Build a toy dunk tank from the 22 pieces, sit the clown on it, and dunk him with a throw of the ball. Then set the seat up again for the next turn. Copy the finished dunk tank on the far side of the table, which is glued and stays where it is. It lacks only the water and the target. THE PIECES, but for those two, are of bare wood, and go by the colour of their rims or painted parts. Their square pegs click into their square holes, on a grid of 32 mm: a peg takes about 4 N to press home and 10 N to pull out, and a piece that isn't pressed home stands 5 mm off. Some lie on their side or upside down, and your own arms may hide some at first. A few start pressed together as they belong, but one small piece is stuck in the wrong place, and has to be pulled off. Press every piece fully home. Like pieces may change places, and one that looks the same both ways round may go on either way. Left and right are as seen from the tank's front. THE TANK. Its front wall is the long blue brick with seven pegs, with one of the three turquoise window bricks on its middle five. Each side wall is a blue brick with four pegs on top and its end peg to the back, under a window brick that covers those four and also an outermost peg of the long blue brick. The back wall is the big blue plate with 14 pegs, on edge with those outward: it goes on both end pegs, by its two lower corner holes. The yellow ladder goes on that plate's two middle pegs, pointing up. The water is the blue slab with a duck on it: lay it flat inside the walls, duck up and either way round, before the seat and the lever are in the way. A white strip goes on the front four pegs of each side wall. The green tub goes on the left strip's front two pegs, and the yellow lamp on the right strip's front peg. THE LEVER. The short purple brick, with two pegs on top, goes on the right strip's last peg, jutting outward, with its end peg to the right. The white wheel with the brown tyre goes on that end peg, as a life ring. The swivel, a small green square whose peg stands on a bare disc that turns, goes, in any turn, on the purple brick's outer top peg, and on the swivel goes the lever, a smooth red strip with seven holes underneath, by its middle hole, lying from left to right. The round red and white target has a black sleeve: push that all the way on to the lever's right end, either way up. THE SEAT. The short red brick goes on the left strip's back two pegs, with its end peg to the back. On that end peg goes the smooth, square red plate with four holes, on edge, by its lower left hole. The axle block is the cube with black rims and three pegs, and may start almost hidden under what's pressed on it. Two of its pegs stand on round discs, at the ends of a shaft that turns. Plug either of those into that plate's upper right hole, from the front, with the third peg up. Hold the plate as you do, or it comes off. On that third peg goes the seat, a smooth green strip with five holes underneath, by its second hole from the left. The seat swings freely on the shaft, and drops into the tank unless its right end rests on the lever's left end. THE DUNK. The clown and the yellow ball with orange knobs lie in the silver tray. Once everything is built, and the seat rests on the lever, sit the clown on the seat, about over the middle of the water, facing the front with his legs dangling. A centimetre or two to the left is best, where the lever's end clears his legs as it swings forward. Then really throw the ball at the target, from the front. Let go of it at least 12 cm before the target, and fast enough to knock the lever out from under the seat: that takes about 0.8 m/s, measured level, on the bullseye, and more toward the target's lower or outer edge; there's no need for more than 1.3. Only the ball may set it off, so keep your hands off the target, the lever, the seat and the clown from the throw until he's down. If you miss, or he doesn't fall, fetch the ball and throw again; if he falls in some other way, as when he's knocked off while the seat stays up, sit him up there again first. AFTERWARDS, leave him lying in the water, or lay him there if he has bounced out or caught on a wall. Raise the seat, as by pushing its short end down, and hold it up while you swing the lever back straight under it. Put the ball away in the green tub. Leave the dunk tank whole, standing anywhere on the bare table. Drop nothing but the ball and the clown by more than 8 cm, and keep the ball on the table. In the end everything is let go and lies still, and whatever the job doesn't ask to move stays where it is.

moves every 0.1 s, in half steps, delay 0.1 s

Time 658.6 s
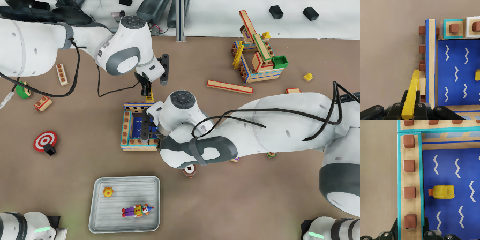C563 R481716330474596502500498600032e578585277 L470698378500600498499498400010e394579301

R506516505 L503502504
R506516505 L503502504
R506516505 L503502504
R506516505 L503502504
R506516505 L503502504
R506516505 L503502504
R506516505 L503500504
R506516505
R506516505
R506516505
R506516505
R506516505
R506516505
R506516505
R506516505 L499506497
R506516505 L497512496
R506516505 L498516495502498501491
R506516505 L496518494
